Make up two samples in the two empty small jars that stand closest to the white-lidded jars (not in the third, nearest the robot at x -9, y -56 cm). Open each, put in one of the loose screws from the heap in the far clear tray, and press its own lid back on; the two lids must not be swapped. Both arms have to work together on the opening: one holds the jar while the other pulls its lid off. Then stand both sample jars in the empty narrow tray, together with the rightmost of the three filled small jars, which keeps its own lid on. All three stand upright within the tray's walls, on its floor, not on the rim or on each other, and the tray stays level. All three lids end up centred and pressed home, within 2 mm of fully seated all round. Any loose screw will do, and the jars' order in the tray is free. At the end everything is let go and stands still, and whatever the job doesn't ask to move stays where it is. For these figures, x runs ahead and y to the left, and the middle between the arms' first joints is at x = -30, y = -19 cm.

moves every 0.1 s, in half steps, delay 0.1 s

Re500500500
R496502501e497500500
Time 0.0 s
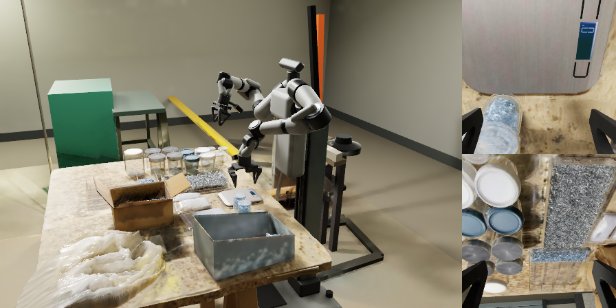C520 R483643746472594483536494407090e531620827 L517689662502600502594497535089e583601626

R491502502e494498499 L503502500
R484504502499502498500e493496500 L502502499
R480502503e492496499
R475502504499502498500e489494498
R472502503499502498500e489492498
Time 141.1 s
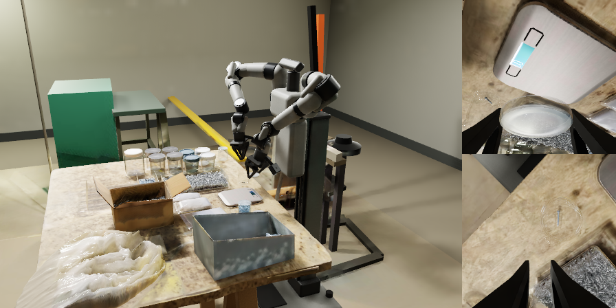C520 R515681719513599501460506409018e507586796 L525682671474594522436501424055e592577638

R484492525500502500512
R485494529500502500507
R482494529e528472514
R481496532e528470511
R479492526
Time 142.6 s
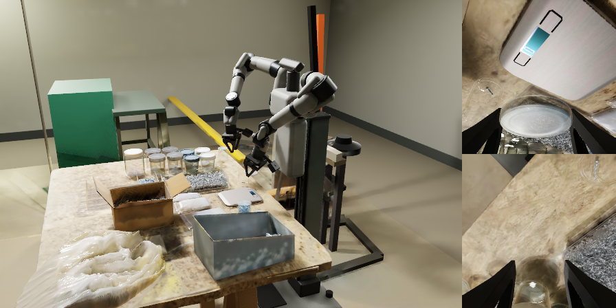C520 R505677738512599501459506409041e524576808 L524682677474594523442503419055e589578637

R482494529498502501506 L493502533505494496490
R483494530 L493502530503492498490
R482494529 L494502532503492498490
R483494530 L495502534503494498490
R485494529 L493502533503494498490
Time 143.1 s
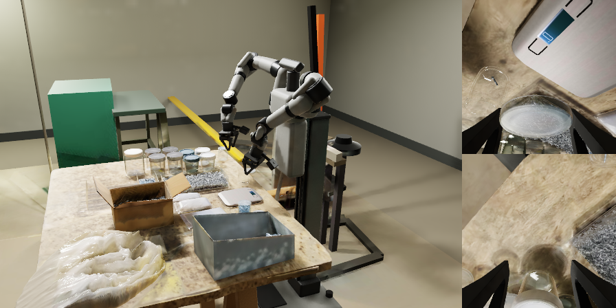C520 R500676744512599499459504409052e529575811 L522683684474593524448507415055e584579636

R489496521 L496502521
R490496517503502500508 L494500522503496500490
R492496519503500500508 L492500526504492499490
R489496521501502502505 L492500536504492499490
R489496521 L491502534504492499490
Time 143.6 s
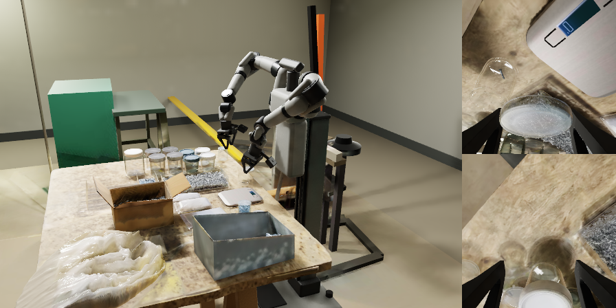C520 R498675749512599500459505409060e532575813 L520683690474593525453510412055e580580635

R489496521 L491502534504492499490
R489496521 L490500533503492498490e470498507
R487496522 L491500534503492498490e470498507
R492496516 L492500519
R494496509 L494504515500496500490
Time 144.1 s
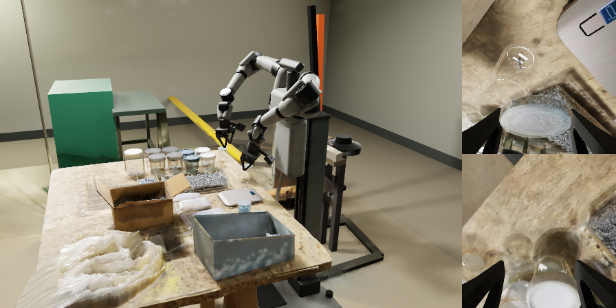C520 R496675753511599500458504409060e535575814 L519683699474593527459515410055e574582636

R498498504 L493506520503494500490
L491506524503494500490
L493506523502496499490
L491504522502496499490
L492504519
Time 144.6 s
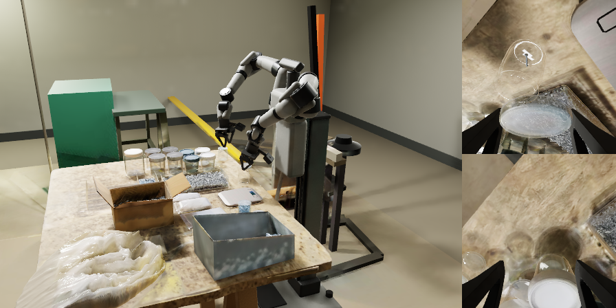C520 R496675754511599500458504409060e535575815 L518684703474593527463516409055e570583636

L492504516503496500490e480498507
L492504513502494499490e482496509
L497506510
L494502505
L494506502
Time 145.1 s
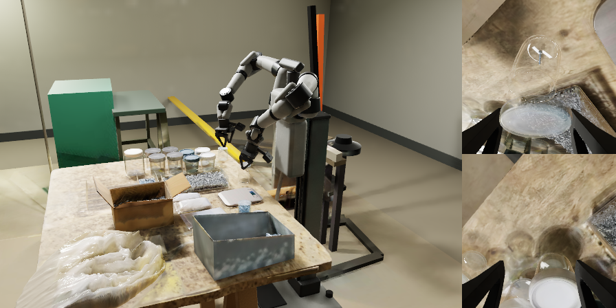C520 R496675754511599500458505409060e535575815 L518685708475592528465519408055e566584637

L494508502
L492508503
L495510504
L495510504
L495510504
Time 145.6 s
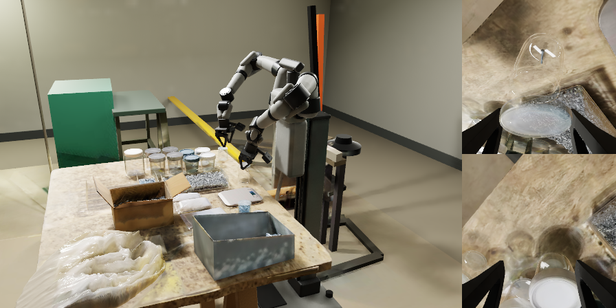C520 R496675754511599500458505409060e535575815 L517686709474592528465518408055e564585638

L495510504
L495510504
L495510504
L496510505e486498508
L494510505e486498508
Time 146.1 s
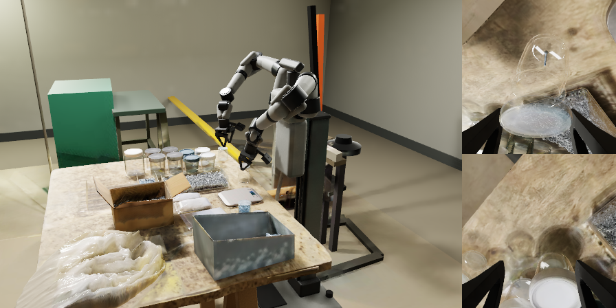C520 R496675754511599500458505409060e535575815 L516688711474592528465518408055e562587638

L498508501
L494502499
L495502496
L496502498
L495502496
L495502496
L495502496
L496502498
L496502498
hold
L498502497
L498500497
hold
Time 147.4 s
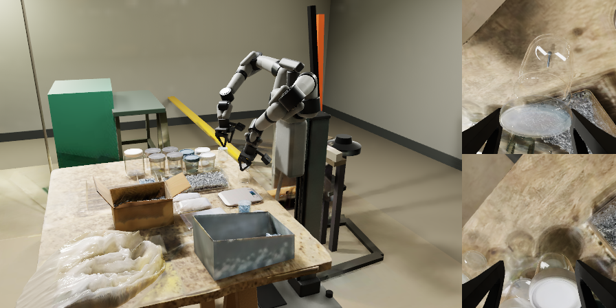C520 R496675754511599500458505409060e535575815 L516689712474592528465518408055e560587639

hold
L498508494
L499514488
L499516488
L502516496
L502514503
L504512509
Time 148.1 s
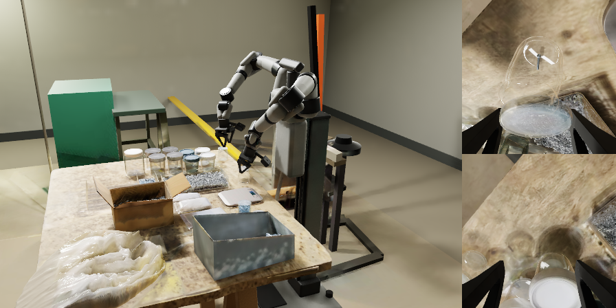C520 R496675754511599500458505409060e535575815 L515691710473593527467517407055e560588638

L506508511
L505504506
L504506505
L503506508
L506508508
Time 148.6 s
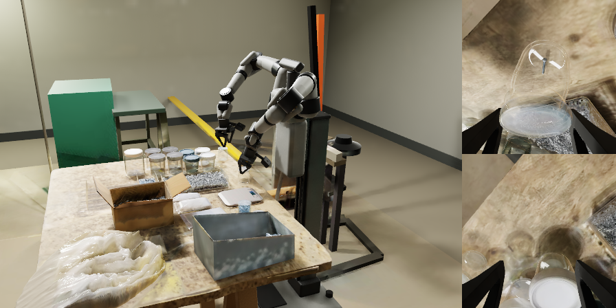C520 R496675754511599500458505409060e535575815 L516692711474592527466518407055e559589639

L505508506
L504508505495500504490
L505508504489500506490
L505508504485502506490
L506506505484502505490
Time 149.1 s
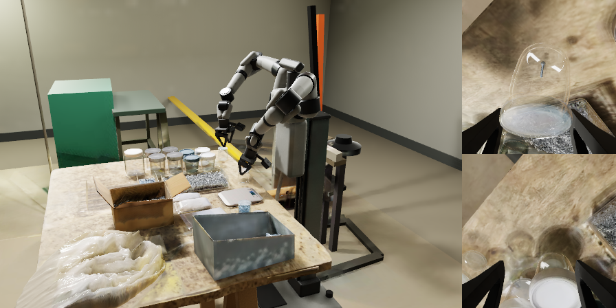C520 R496675754511599500458505409060e535575815 L516694711471593522467512406055e557590639

L508506504485502504490
L508506504485502504490
L510510503491502502490
L510512503
L511512502
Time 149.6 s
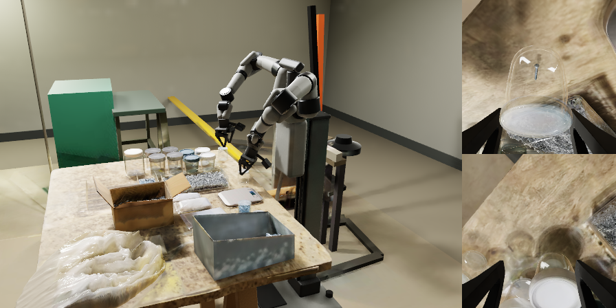C520 R496675754511599500458505409060e535575815 L515695712466593512467500406055e553591641

L515512504
L515512504
L515512504
L517512502
L516512501
L517510502
L517510502
L516512501
L516480501502490496490
L516448501502478496490
L507412500500466497490
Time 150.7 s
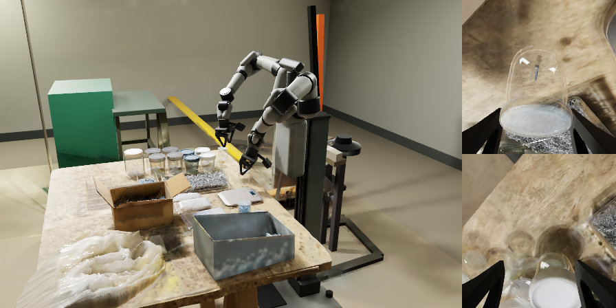C520 R496675754511599500458505409060e535575815 L518694712468594510471501404054e555590641

L489394496498462504490
L493408475498460504490
L500426457500460503490
L496456455500470503490e560454507
L495476466500482503490e540462513
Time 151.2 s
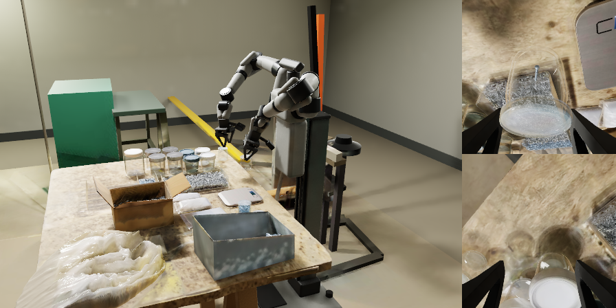C520 R496675754511599500458505409060e535575815 L518674707467594499504500400054e569579639

L499490476501488502490
L497490472501486502490
L502492473503486500490
L499490473503488500490e531476511
L501494482503492500490e519474515
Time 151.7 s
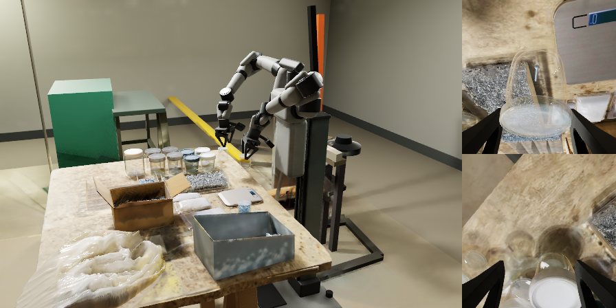C520 R496675754511599500458505409060e535575815 L517671700466594494515500401054e576575640

L493494480500492503490
L493496478500492503490
L501500472500490500490
L500498467501488502490
L499498468503488500490e523488507
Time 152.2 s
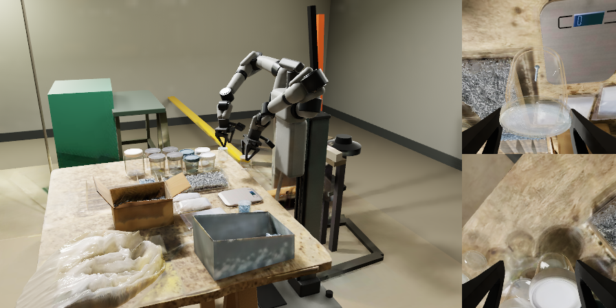C520 R496675754511599500458505409060e535575815 L518670694467594492524500403054e581571641

L497500470503488500490e520488510
L494496469501490502490
L498498481501492502490
L499498478501492502490
L501500474501490502490
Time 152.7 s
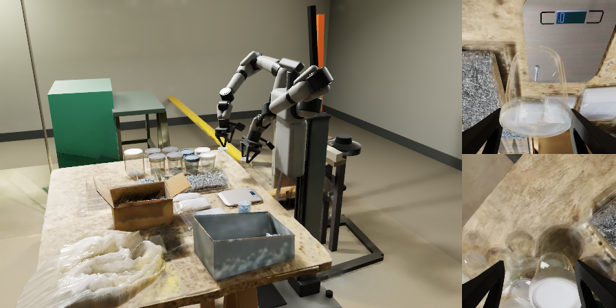C520 R496675754511599500458505409060e535575815 L518670687468594489533500406054e586570642

L499498468501488502490
L500498470500488500490
L498498471501488502490
L499500468501488502490
L500500467500488500490
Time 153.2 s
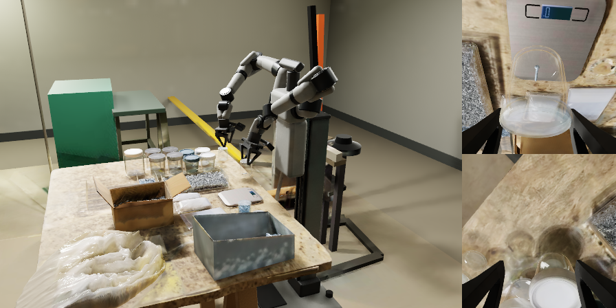C520 R496675754511599500458505409060e535575815 L518670680469594486542500409054e590570642

L499498478500492500490
L500500480500492500490
L501500472500490500490
L501500464500488500490
L502500466500488500490
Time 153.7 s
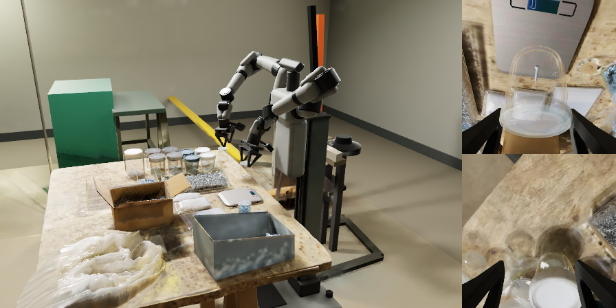C520 R496675754511599500458505409060e535575815 L517670673470594483549500413054e593570642

L501500469500488500490
L501500469500488500490
L502500466500488500490
L503500478500492500490
L503500478500492500490
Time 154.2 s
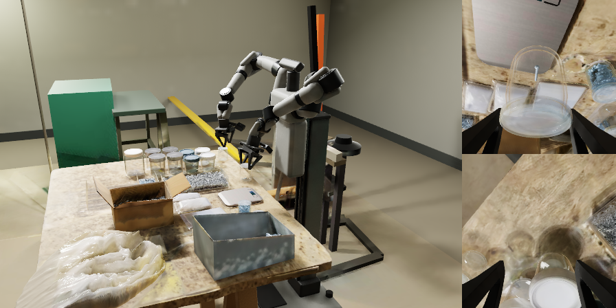C520 R496675754511599500458505409060e535575815 L517670667471594481557501418054e596571642

L502500473500490500490
L502500466500488500490
L502500466500488500490
L503500468499486498490
L503500468499486498490
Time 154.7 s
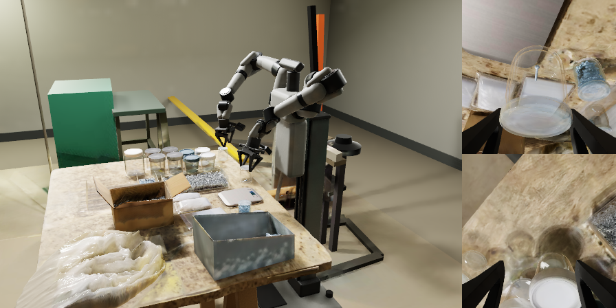C520 R496675754511599500458505409060e535575815 L517670660473594478564501423054e599572642

L501500469500488500490e512512493
L499500466500488500490e512512493
L502502466500488500490
L503502468500488500490
L500498467500488500490
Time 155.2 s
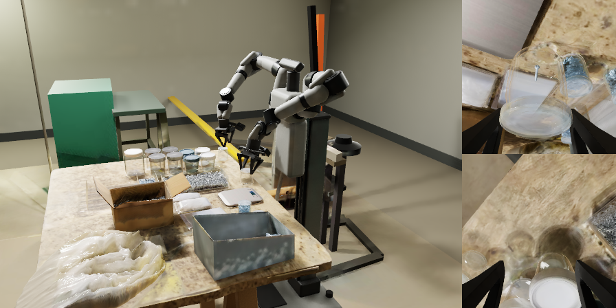C520 R496675754511599500458505409060e535575815 L518670652476594476572500431054e601573641

L497498467500488500490
L497498467500488500490
L500500467500486500490
L500500480500492500490
L499498478498492501490
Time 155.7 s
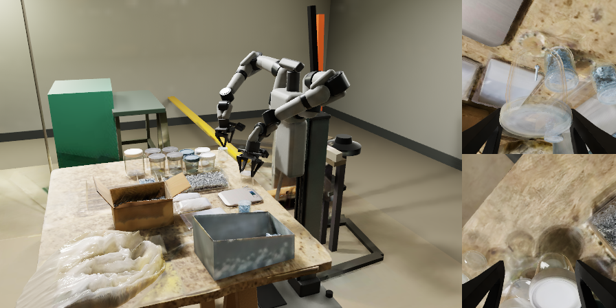C520 R496675754511599500458505409060e535575815 L518670645479594474578500437054e601573641

L499498473500490500490
L499498466500486500490
L499498466500488500490
L501500469498488501490
L500498467498488501490
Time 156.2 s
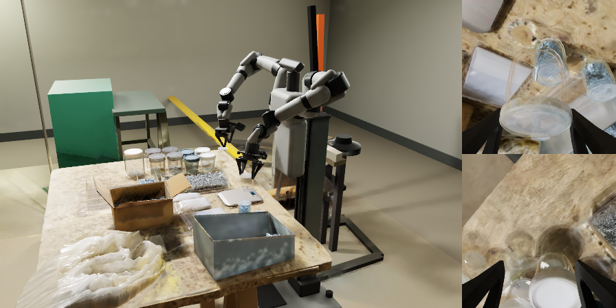C520 R496675754511599500458505409060e535575815 L518671639481594472583500445054e602574641

L500498467500488500490
L499498476501492502490
L500498477500492500490
L501500474500490500490
L499498468500488500490
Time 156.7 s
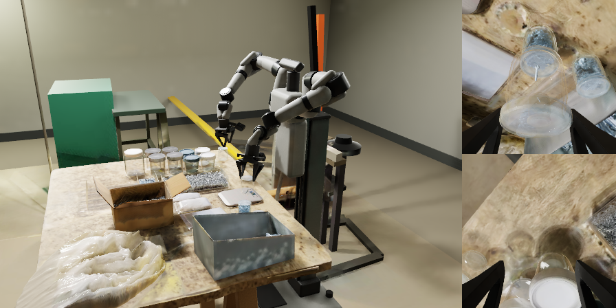C520 R496675754511599500458505409060e535575815 L518671633483594471587500451054e602574640

L499500468500488500490
L499500468500488500490
L500500467498488501490
L499498468498488501490
L499498476500490500490
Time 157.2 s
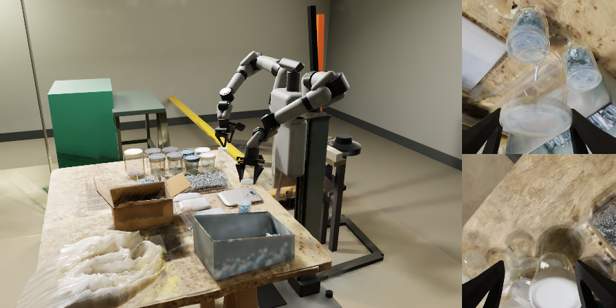C520 R496675754511599500458505409060e535575815 L518671625486594469592500460054e601575640

L498498474500492500490
L497498472500492500490
L497500470500490500490
L498500471500490500490
L498502471500490500490
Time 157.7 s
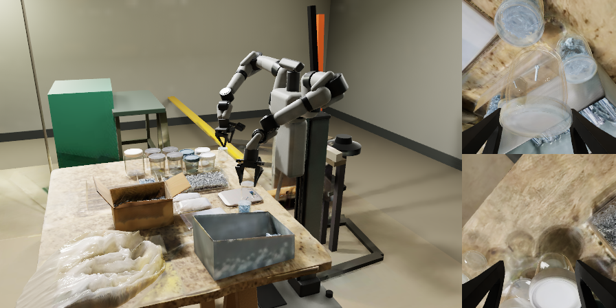C520 R496675754511599500458505409060e535575815 L518671618489594468595500469054e600575639

L497500470500490500490
L497498470498490501490
L497498477500492500490
L495502476500492500490
L489504473
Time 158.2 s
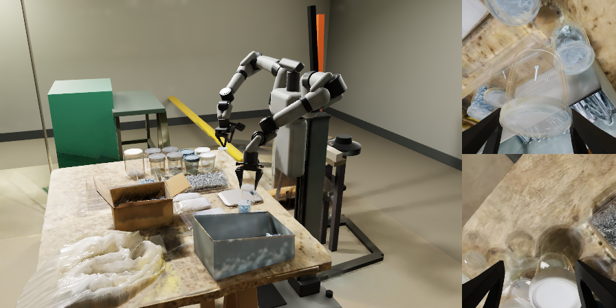C520 R496675754511599500458505409060e535575815 L518671611492594467597501477054e598576638

L489506473500496500490
L489506476501496502490
L488506481
L488506484501498502490
L486502485
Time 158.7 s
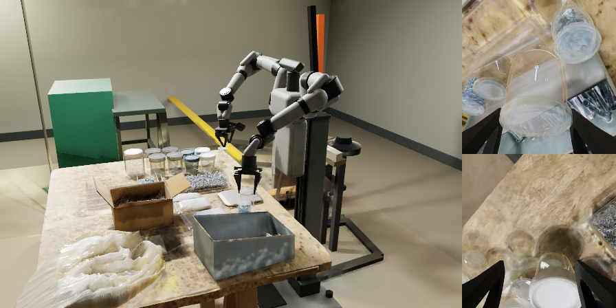C520 R496675754511599500458505409060e535575815 L517672604494594466598500482054e595577637

L486502485501498502490
L491502492
L491504494
L488504494
L486502491
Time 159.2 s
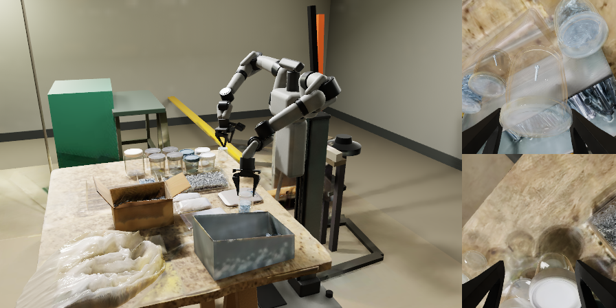C520 R496675754511599500458505409060e535575815 L516673601495594466599499484054e592578636

L485502494
L486502495
L488502497
L488502494
L488502494
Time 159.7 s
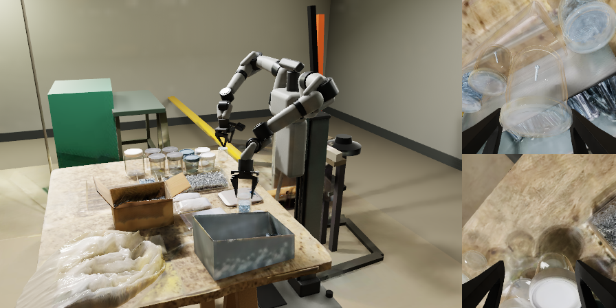C520 R496675754511599500458505409060e535575815 L514674599495594466599499484054e590579635

L488502494
L488502497
L486502495
L488502494
L488502494
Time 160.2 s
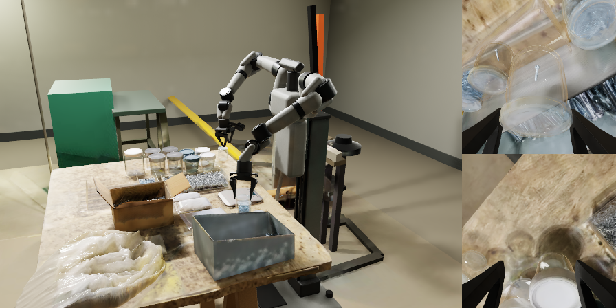C520 R496675754511599500458505409060e535575815 L513675597495594466599499484054e588579635

L488502494
L488502497
L490500500
L492498503
L494498502
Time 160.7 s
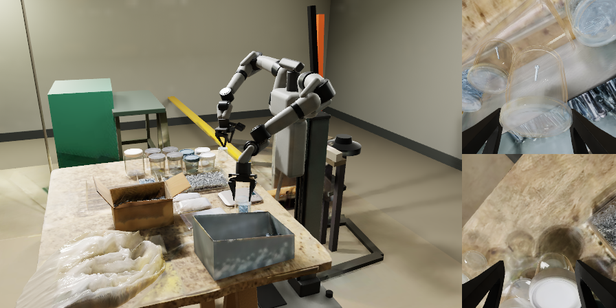C520 R496675754511599500458505409060e535575815 L512675596495594466599499484054e587580634

L493498500
L492498503
L493498500
L493498500
L491498502
L493498500
L493498500
L493498500
L493498500
L493498500
L496498501
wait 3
L497510500
L497522500
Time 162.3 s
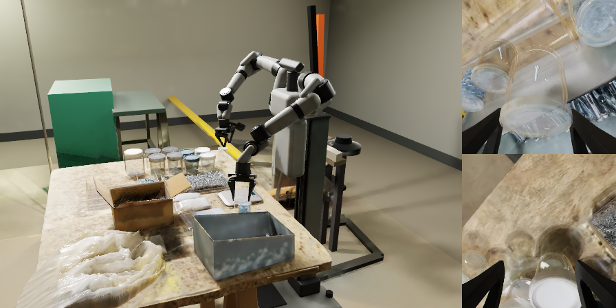C520 R496675754511599500458505409060e535575815 L511675596494594467599500483054e587580634

L500532500
L500534497
L502524496
L505524496
L503528498
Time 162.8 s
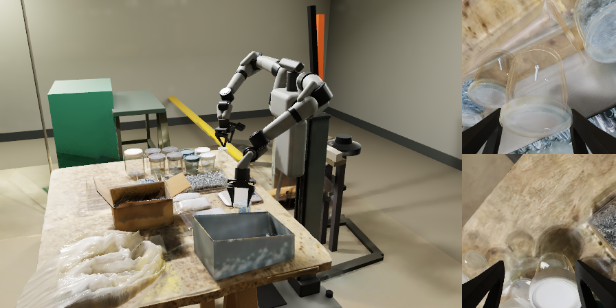C520 R496675754511599500458505409060e535575815 L510682596494594468599501483054e584583633

L502530496
L503534498
L503530498
L505530496
L503532498
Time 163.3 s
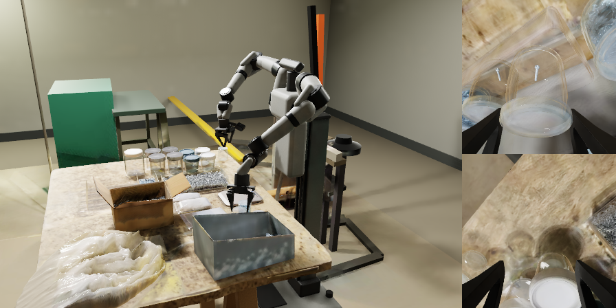C520 R496675754511599500458505409060e535575815 L510688596493594468599501483054e581586632

L505528496
L504526499
L503524498
L502516496
L505508496
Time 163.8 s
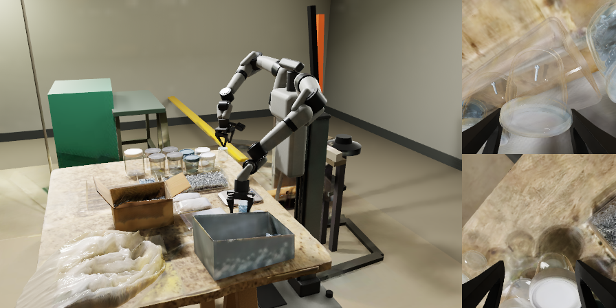C520 R496675754511599500458505409060e535575815 L510694596493594468599501483054e579588631

L505506496497500500516
L505506496497500500516
L504504499499500498512
L506504501
L506504501
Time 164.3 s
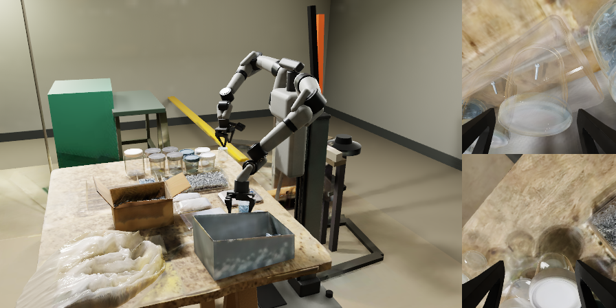C520 R496675754511599500458505409060e535575815 L510694596493594467599502483068e579588631

L506504501
L506504501
L506472501
L501436502
L492404516
L480392533
L475406547
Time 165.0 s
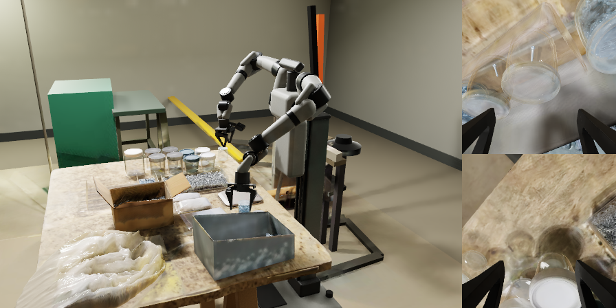C520 R496675754511599500458505409060e535575815 L510683597495594466599500483068e583584633

L477420545
L488454524
L495480506
L502494499
L504500499
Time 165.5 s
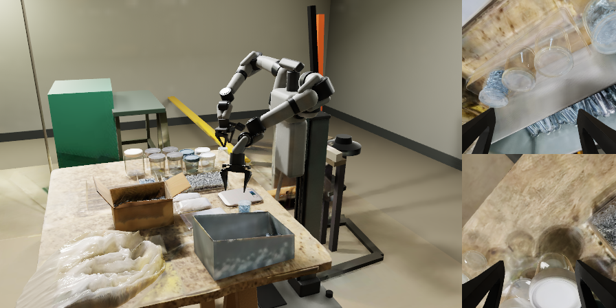C520 R496675754511599500458505409060e535575815 L505670604493594466598501482068e586578636

L504500499
L504500499
L504500499
L504500499
hold
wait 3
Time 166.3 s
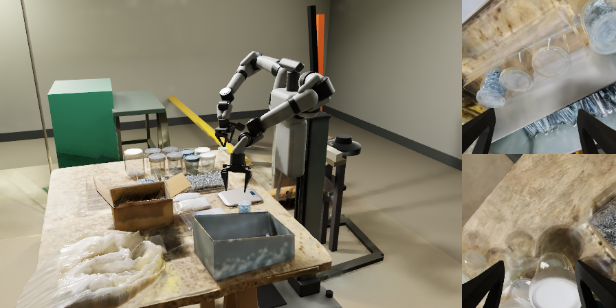C520 R496675754511599500458505409060e535575815 L506670604494594466599500483068e587578636

hold
hold
hold
hold
hold
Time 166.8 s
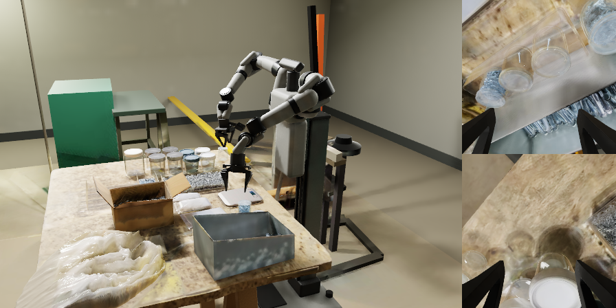C520 R496675754511599500458505409060e535575815 L506670604494594466599500483068e587578636

hold
hold
hold
hold
hold
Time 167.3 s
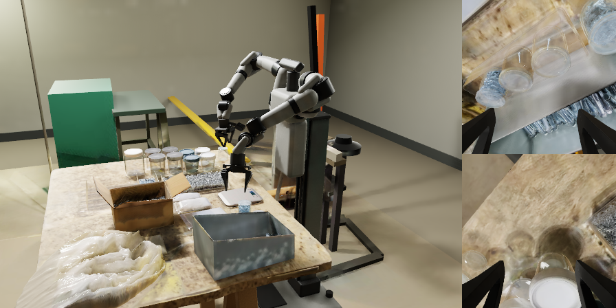C520 R496675754511599500458505409060e535575815 L506670604494594466599500483068e587578636

done
